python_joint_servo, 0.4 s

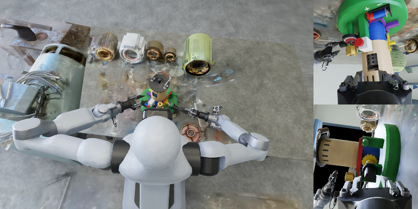R joints -31 32 -44 69 108 -31 -66, 428 -174 82, 31 95 -4, 12 -9 -99, 47. L joints -29 -11 94 -124 117 9 -4, 426 77 230, 54 -76 -35, 83 56 6, 37. Camera -170 2 1291, 46 0 -89, 2 -100 1
right.servo_j([-0.534, 0.557, -0.768, 1.207, 1.881, -0.545, -1.153])
right.gripper.move(0.047)
left.servo_j([-0.505, -0.194, 1.644, -2.165, 2.043, 0.152, -0.062])
left.gripper.move(0.037)

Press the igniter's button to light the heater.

right.gripper.move(0.048)
left.servo_j([-0.274, -0.072, 1.571, -2.337, 2.136, 0.274, 0.155])
left.gripper.move(0.038)
